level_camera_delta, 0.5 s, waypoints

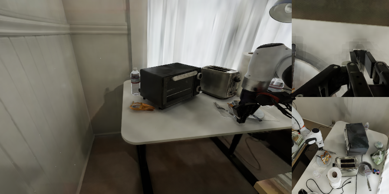R 470 384 505, 4 100 1, -98 4 -22, 19. Camera 413, 0 46 89, 100 0 0

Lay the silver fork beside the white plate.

R487511500499500505481
